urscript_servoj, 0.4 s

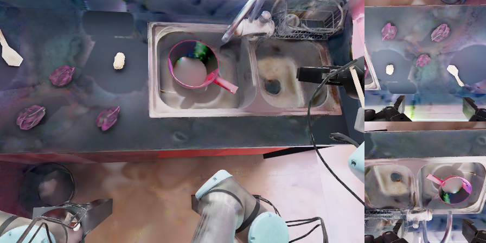R joints 45 -128 111 -95 -71 -41, 369 -360 551, 48 -1 -88, 1 100 0, 87. L joints 72 -127 113 -104 -82 -15, 373 360 554, 49 -1 -87, 2 100 0, 87. Camera 155 4 987, 24 -13 -96, -4 -99 12
servoj([0.7820, -2.2271, 1.9427, -1.6578, -1.2373, -0.7114]) # right
rq_move(2) # right
servoj([1.2522, -2.2169, 1.9651, -1.8083, -1.4235, -0.2583]) # left
rq_move(1) # left

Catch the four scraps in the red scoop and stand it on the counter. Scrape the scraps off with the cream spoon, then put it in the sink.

servoj([0.9194, -2.1430, 1.9370, -1.7156, -1.3687, -0.4422]) # right
servoj([1.3410, -2.1253, 1.9634, -1.8554, -1.4715, -0.2218]) # left
